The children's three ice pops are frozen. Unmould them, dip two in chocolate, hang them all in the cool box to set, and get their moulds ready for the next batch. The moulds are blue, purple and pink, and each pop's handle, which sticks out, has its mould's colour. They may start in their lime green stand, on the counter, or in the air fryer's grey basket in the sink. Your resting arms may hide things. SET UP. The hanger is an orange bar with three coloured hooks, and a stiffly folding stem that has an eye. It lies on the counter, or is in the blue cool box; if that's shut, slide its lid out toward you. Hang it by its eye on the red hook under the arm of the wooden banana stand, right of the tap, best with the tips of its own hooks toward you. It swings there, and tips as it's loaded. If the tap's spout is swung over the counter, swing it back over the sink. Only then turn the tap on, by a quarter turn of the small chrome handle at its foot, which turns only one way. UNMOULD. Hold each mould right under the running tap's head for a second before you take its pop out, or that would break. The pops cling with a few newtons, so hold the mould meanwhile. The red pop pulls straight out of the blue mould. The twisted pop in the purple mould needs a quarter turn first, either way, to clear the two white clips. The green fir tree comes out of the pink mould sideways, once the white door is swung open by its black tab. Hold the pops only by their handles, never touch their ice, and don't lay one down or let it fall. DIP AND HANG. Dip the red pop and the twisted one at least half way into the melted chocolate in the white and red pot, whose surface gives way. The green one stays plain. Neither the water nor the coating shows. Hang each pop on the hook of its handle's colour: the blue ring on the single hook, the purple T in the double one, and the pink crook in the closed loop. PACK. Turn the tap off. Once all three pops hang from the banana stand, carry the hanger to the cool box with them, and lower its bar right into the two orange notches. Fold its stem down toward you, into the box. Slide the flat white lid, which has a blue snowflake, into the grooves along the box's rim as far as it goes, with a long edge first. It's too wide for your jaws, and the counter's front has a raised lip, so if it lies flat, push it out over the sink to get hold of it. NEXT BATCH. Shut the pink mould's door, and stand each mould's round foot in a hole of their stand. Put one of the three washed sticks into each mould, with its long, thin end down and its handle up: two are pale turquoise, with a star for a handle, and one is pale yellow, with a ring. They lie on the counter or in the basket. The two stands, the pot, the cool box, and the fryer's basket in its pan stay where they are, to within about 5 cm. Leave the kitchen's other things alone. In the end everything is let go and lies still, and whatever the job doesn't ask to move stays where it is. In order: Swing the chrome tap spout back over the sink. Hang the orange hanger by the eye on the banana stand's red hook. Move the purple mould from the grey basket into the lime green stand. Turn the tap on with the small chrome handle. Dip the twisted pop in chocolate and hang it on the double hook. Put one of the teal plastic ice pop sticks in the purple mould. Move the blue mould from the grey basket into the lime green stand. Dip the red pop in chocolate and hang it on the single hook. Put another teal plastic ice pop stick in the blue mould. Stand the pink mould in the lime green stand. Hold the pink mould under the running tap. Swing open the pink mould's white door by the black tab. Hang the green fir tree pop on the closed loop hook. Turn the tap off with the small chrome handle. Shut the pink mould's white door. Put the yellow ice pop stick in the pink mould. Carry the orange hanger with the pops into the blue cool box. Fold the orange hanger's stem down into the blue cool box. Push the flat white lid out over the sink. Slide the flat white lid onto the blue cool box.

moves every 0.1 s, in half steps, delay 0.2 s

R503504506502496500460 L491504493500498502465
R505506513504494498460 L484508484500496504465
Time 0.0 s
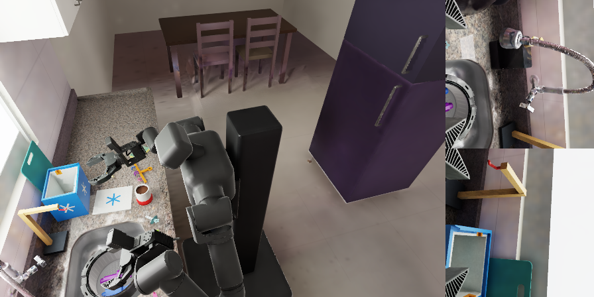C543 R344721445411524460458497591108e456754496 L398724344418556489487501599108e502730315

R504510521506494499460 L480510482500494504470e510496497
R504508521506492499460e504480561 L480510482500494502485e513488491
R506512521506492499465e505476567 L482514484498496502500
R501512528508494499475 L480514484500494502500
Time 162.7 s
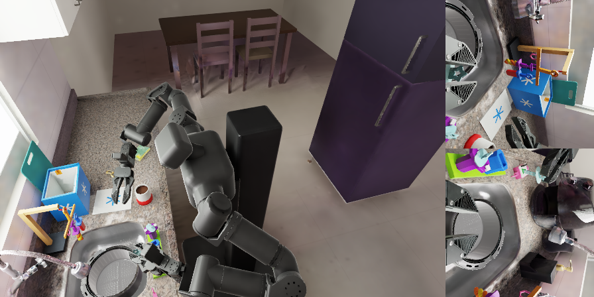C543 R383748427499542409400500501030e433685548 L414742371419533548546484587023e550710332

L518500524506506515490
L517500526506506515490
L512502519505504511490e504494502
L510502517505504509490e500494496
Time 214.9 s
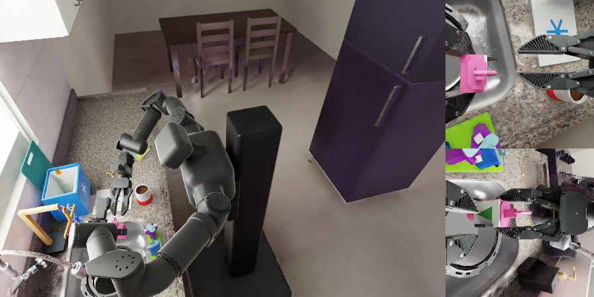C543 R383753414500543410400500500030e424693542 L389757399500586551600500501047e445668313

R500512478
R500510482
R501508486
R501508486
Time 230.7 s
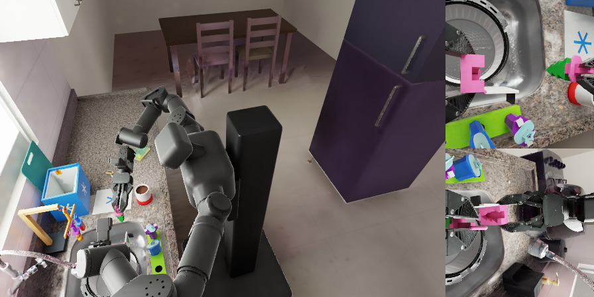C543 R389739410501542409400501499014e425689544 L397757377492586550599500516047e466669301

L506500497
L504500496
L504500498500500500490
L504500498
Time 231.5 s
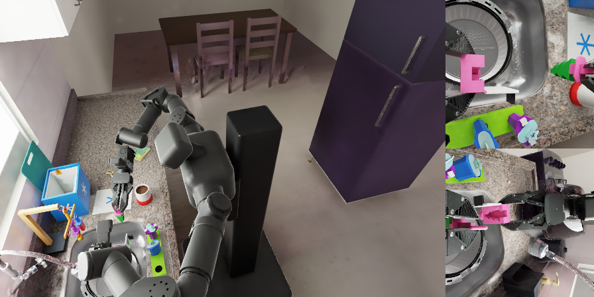C543 R389739410501542409400501499014e425689544 L397757375491586550598500517047e468669300

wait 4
R485506492500516500490
R469514485500530500490
R472520483502534498490
R474520483502534498490
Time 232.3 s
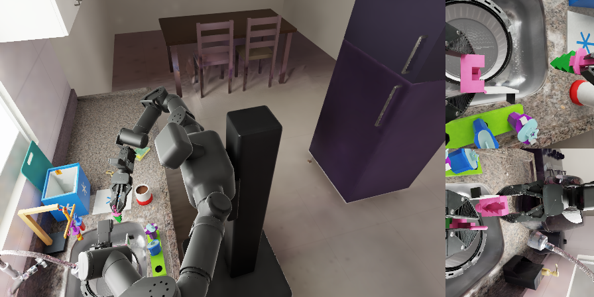C543 R385739409493541409400500508014e425690544 L398757375492586550599500517047e469669300

R476518481500534500490
R476520481500534498490
R476522481500534498490
R474520479500534498490
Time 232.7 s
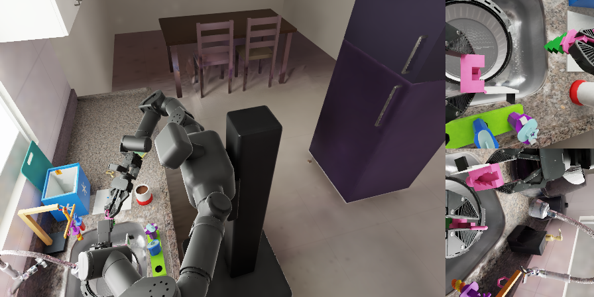C543 R378742406469542415406500534014e422694541 L398757375492586550599500517047e469669300

R476522479500534498490
R474520479500534498490
R474522479498534498490
R472522479498534498490e480568442
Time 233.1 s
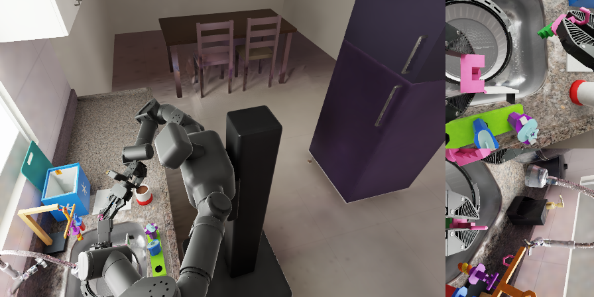C543 R370745403447542426418500558014e416703533 L398757375492586550599500517047e469669300

R472524481500534498490
R470520481500536498490
R470520479500536498490
R472518477498534500490
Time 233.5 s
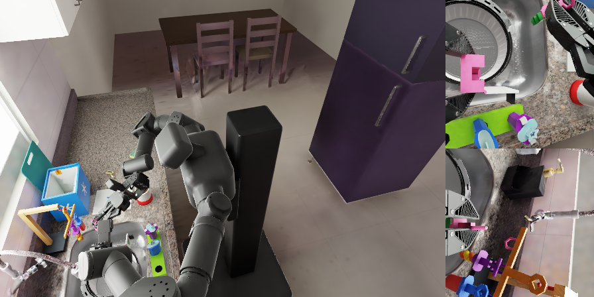C543 R363749400430542442437500577014e411715521 L398757375492586550599500517047e469669300

R474518479500532500490
R480518484500526498490
R481514486500520498490e510540447
R488510495500512500490e513530469
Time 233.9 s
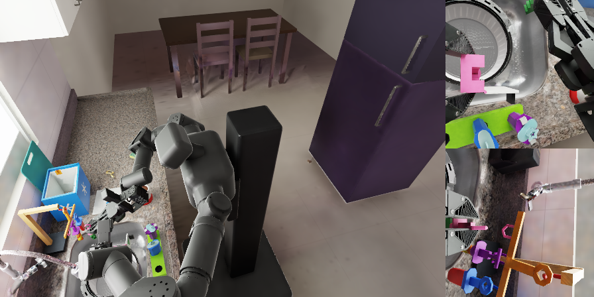C543 R357752396418542461457501590014e409726506 L398757375492586550599500517047e469669300

R492508495500512500490
R488508497500514500490
R489506493500512500490
R488508497500514500490
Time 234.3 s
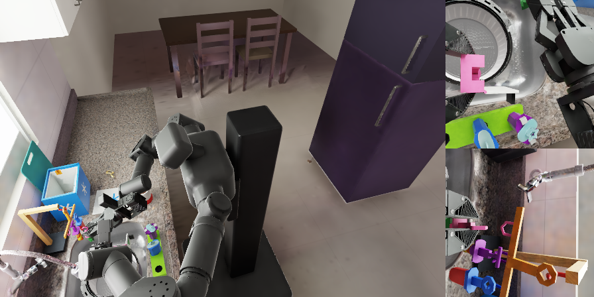C543 R354753395414542470467501594014e410731499 L398757375492586550599500517047e469669300

R488508495500514500490e518526466
R490508495500510500490e519526470
R496508500500506498490
R500504502
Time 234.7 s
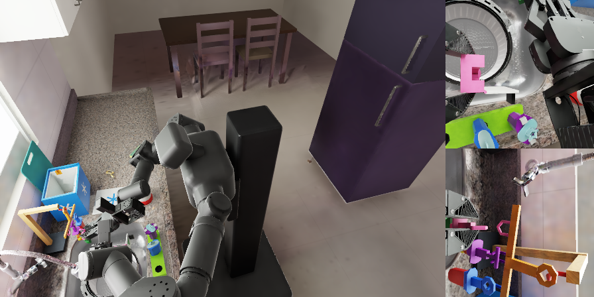C543 R352754394412541477475501597014e411734492 L398757375492586550599500517047e469669300

hold
hold
hold
R478504498
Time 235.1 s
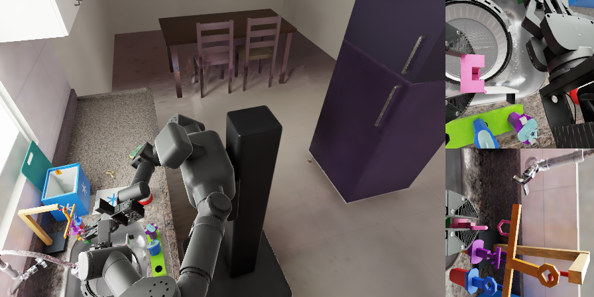C543 R352754394412542479477501597014e412735491 L398757375492586550599500517047e469669300

R460504494
R460498494500504500490
R469496493e504508482
R473498491e508510485
R476500495
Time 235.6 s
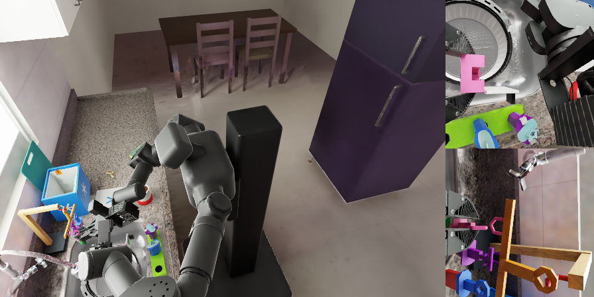C543 R345755393412542480478501598014e411735489 L398757375492586550599500517047e469669300

R482500498
R484498496
R488498497
R494504495e511510495
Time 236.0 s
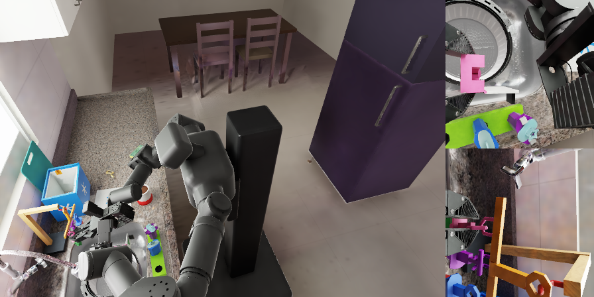C543 R342755392412542480479501598014e412736487 L398757375492586550599500517047e469669300

R500510496e517516496
R504518498
R500512498
R500504498500498500519
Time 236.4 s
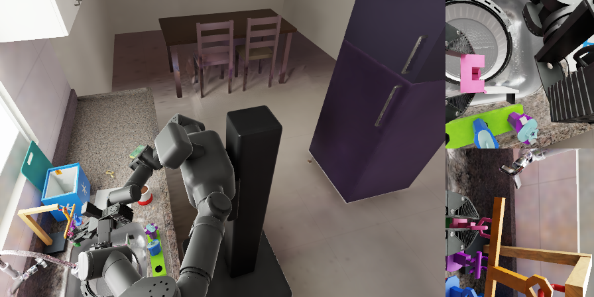C543 R340756391412542480478501598014e413737486 L398757375492586550599500517047e469669300

R500500498500498500519
R500500500500500500516
R500500500500500500506
hold
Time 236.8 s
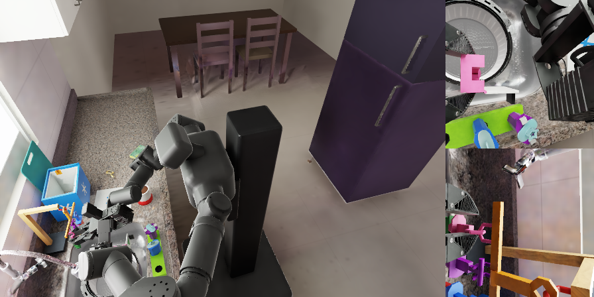C543 R340757391412542480478501598028e414737486 L398757375492586550599500517047e469669300

hold
hold
hold
hold
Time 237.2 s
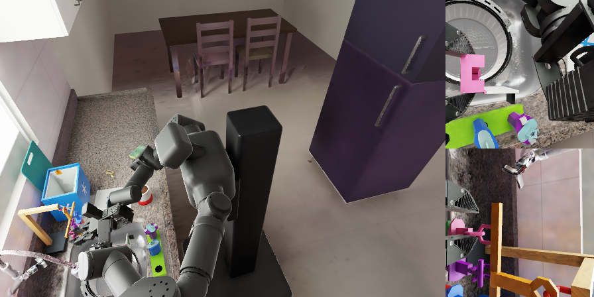C543 R340757391412542480478501598031e414737486 L398757375492586550599500517047e469669300

hold
hold
hold
hold
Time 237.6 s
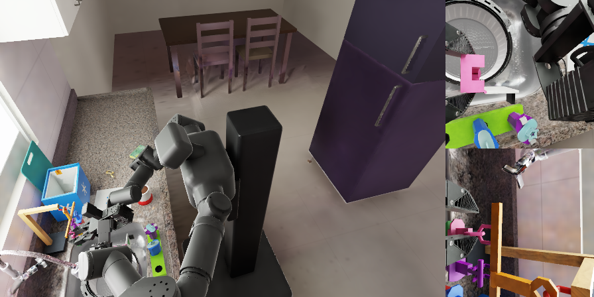C543 R340757391412542480478501598031e414737486 L398757375492586550599500517047e469669300

R497508512
R493514525
R526508521
R559496508
R567492497e536528500
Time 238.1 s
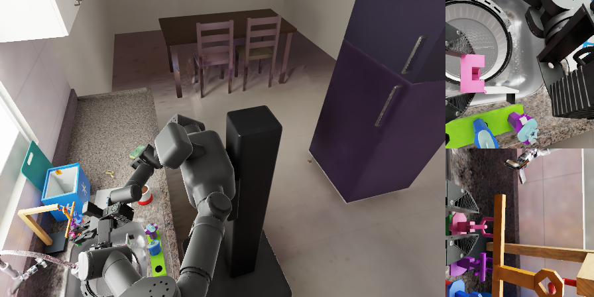C543 R340758394412542480478501598031e415738488 L398757375492586550599500517047e469669300

R549488497502494498500e530522503
R536478498501490494500
R521452496503482492500
R508434497505474490500
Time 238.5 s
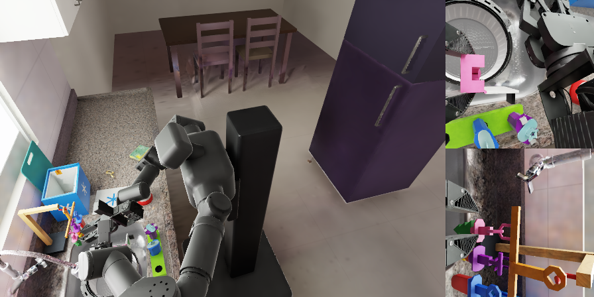C543 R351756394413544478475500597031e418740490 L398757375492586550599500517047e469669300

R496414496505472492500e463466512
R492412495505470492500e459460506
R488426483503472490500
R478438480505474492500
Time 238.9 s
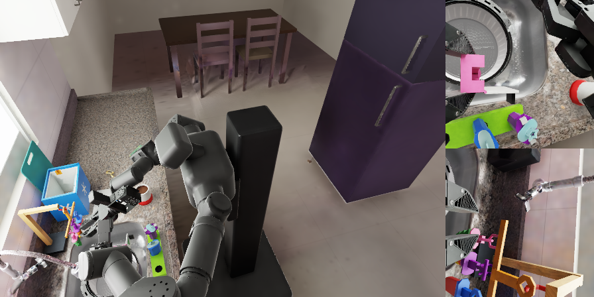C543 R355745392423553463456499590031e412735493 L398757375492586550599500517047e469669300

R468460462507474493469
R457472453507474493469
R456486445507476493479
R454494441509478493500
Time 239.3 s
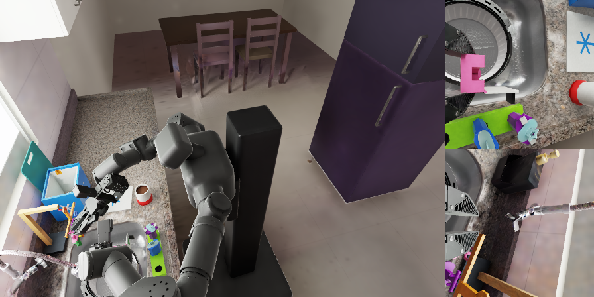C543 R353737387435559452440499580022e404726491 L398757375492586550599500517047e469669300

R463498450509482493500
R463502450507486495500
R462512446504486496500
R470514457504490496500
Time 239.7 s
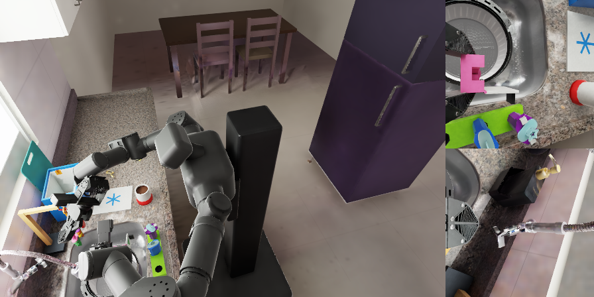C543 R344736374449566445427500568000e395714481 L398757375492586550599500517047e469669300

R470518459
R469528448502496500500
R486522464
R483522470
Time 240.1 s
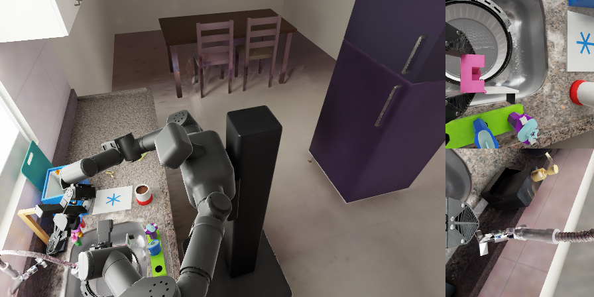C543 R337739365453568443423500563000e393708473 L398757375492586550599500517047e469669300

R472528457
R485524468e497480476
R480506502e492476501
R461494524
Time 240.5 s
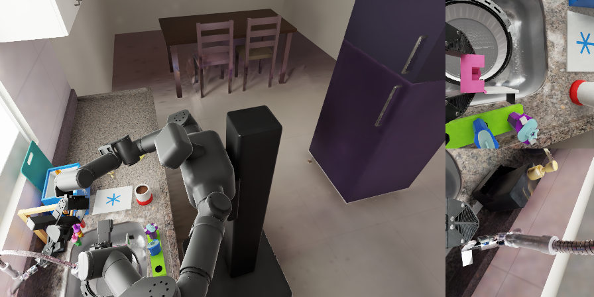C543 R333744357454568443422500563000e393706467 L398757375492586550599500517047e469669300

R465494522
R465498522
R470500521
R470500521
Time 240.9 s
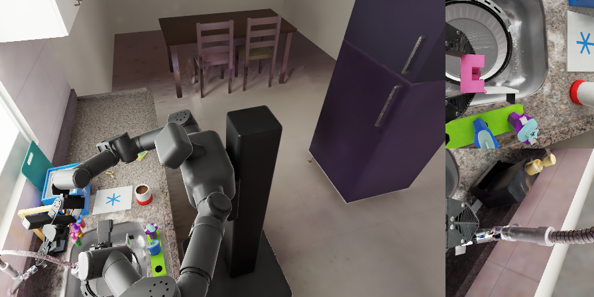C543 R329744359455568442421500562000e391702467 L398757375492586550599500517047e469669300

R472500519
R472502519
R476506520
R478508518e495486510
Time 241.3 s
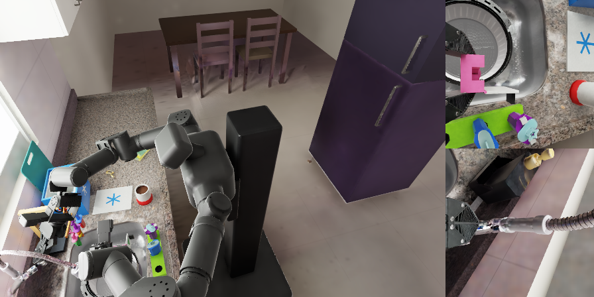C543 R326743360455568442421501561000e391701468 L398757375492586550599500517047e469669300

R484508514e495484510
R489512511
R495516506
R500514502
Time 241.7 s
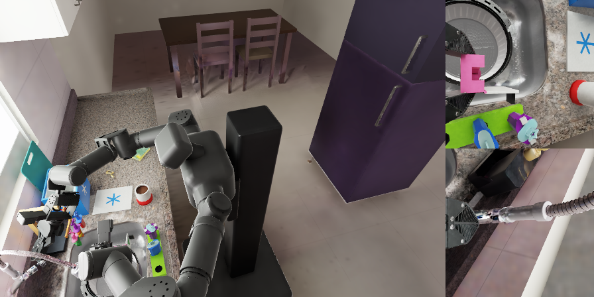C543 R322744363454568443422500562000e390699470 L398757375492586550599500517047e469669300

R502512502
R502512504
R502512504
R502512502
R502510504
R502510504
R502510504
R502510504
R502510504
R511496513 L500486500
R522482522 L500472500
R524480521 L498472500
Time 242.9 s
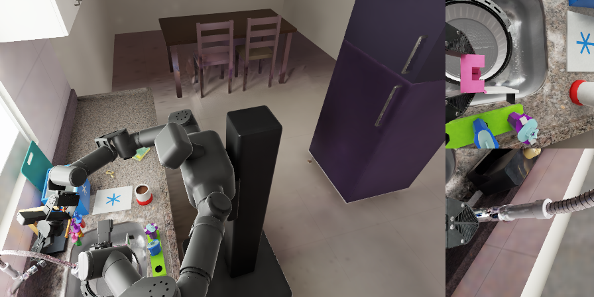C543 R322744363454567443422500563000e390699470 L398757375492586550599500517047e469669300

R523480514 L496482500
R525490513 L500488500
R525490513 L500488502
R527490513 L500488502
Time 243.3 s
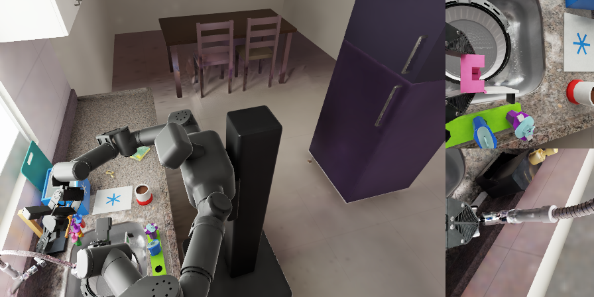C543 R327742367454568444422499563000e390700475 L398753375492586550599499517047e470668300

R525488513 L498488500
R525488513 L498488500
R517490508 L498490500
R517494510 L498490500
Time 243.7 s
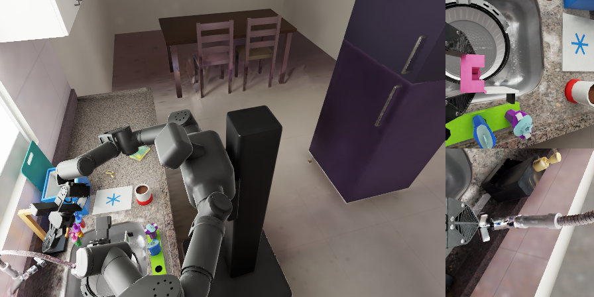C543 R332740370454569444422499563000e390702479 L398751375492586550599499517047e470667300

R523492512 L500488500
R525492515498498500500 L500488502
R525492513 L500488502
R522494516498498502500 L500488500
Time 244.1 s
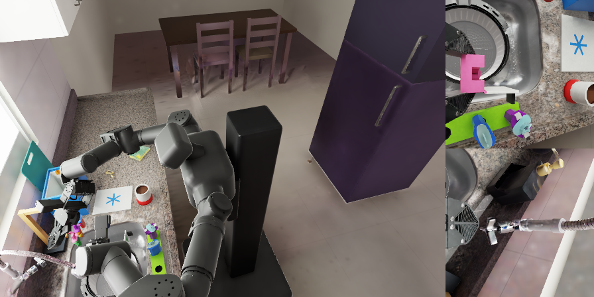C543 R337739372454568443422500562000e391703482 L398750375492586550599499517047e470667300

R525492513 L498488500
R525492515 L498488500
R519492510498498502500 L500490500
R517494512496496502500 L500494500
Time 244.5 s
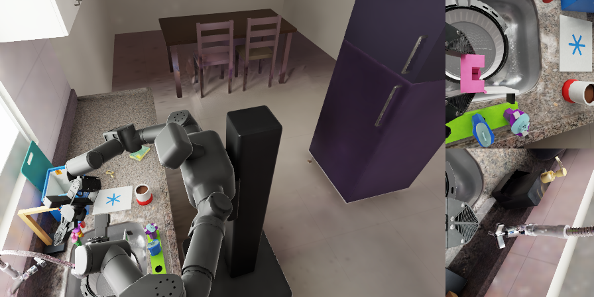C543 R342738375455568442421500561000e392705487 L398748375492586550599499517047e471666300

R521496514 L500496502
R522496516496496502500 L500496502
R525496515496496502500
R522496518496496502500
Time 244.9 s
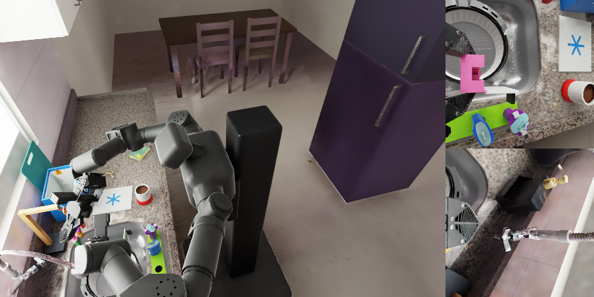C543 R346738377456566440420500559000e393707491 L398747375492586550598500517047e471666300

R524496517496496502500
R522498516496496504500
R517498512
R517498514498496502500
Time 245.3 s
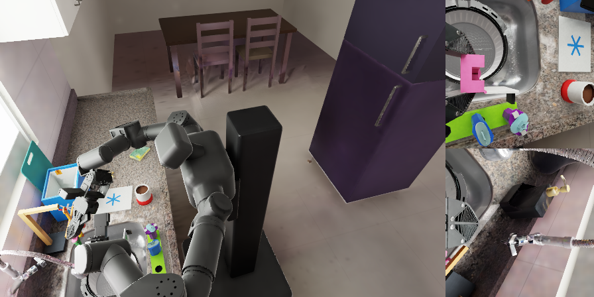C543 R350737380457565437418501557000e395708497 L398747375492586550598500517047e471666300

R521496514496496502500
R522496516496496502500e517516526
R524498517496494502500
R522498516496494502500
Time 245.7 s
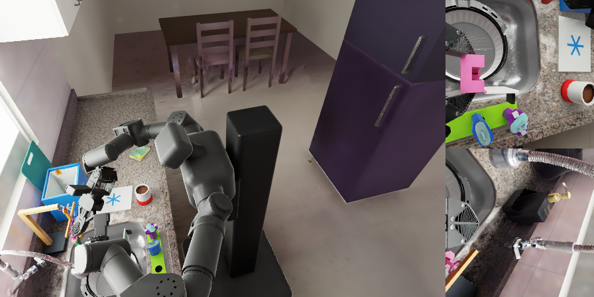C543 R355737384458563434416501554000e397710502 L398747375492586550599500517047e471666300

R522498518496496504500
R522498516496496504500
R519500514
R517498514496496502500
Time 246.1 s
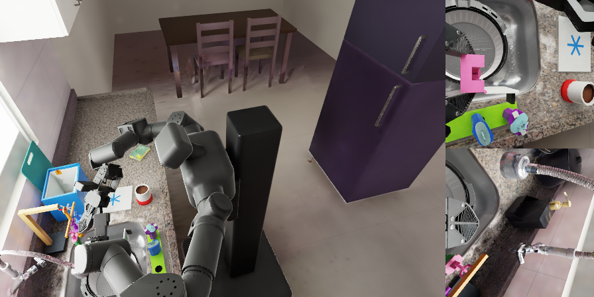C543 R359737386459560431414501551000e400712507 L398747375492586550599500517047e471666300

R521496514496494502500
R522498518496494502500
R522498516496496504500
R522500518496496504500
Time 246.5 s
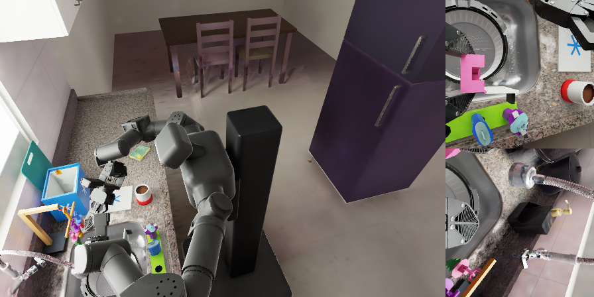C543 R364738390462558428412502548000e403712513 L398747375492586550599500517047e471666300

R524500517496494502500
R522498518496496502500
R517498514
R519498514498496502500
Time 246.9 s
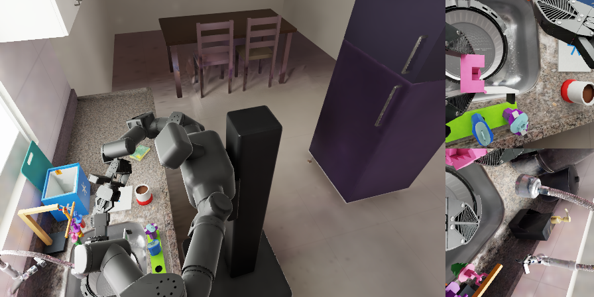C543 R369738393464555425410502544000e407711520 L398747375492586550599500517047e471666300

R521496514496494502500
R522498518496494504500
R522500518498496504500
R524500519498496502500e525498527
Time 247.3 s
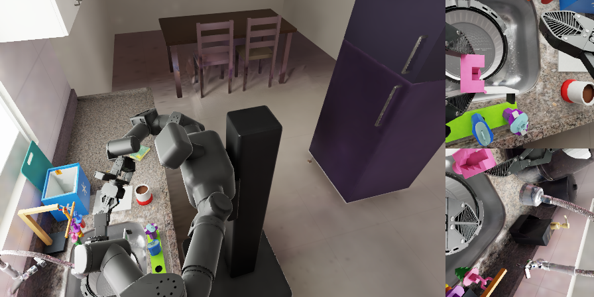C543 R373738396466553422409502541000e411710525 L398747375492586550599500517047e471666300

R524498517496494502500
R524500519496496502500
R517502514498498502500
R519500512498496502500
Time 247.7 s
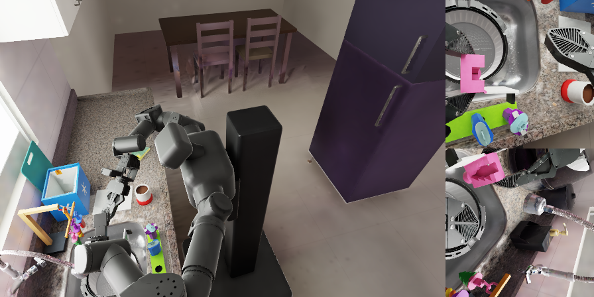C543 R378738399468551420407501538000e416709531 L398747375492586550599500517047e471666300

R523498514496494502500
R524500519496494502500
R524502519498496502500
R524502517498496502500
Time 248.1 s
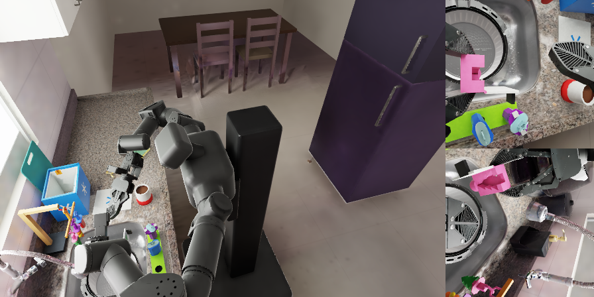C543 R382738402470548418406501535000e421705536 L398747375492586550599500517047e471666300

R524500517496494504500
R524502519496494502500
R519504512
R519506506500498502500
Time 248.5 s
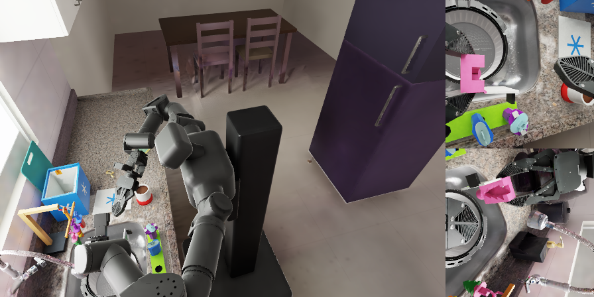C543 R387738405472545415405501531000e425700542 L398747375492586550599500517047e471666300

R524504505
R529508507498496500500
R530508505
R530510505498496500500
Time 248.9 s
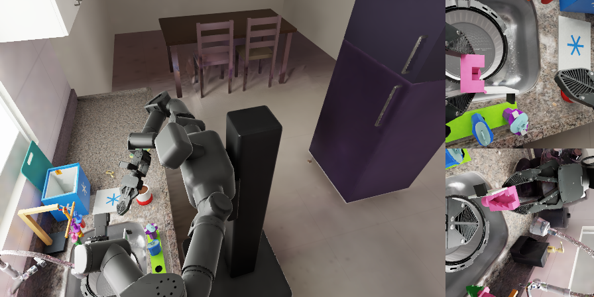C543 R391738407473545415405500530000e428697544 L398747375492586550599500517047e471666300

R528510499
R527514495
R527512489
R528510487498498502500
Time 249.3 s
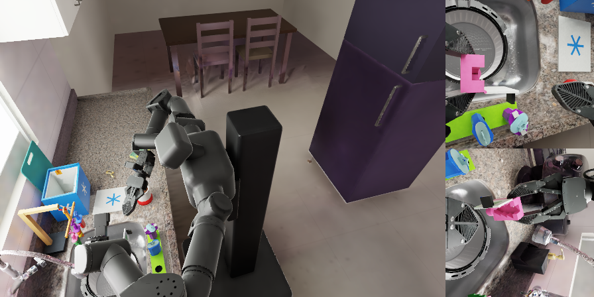C543 R396740408475543413404500527000e430694546 L398747375492586550599500517047e471666300

R528510487
R523510490
R523510488
R524510486
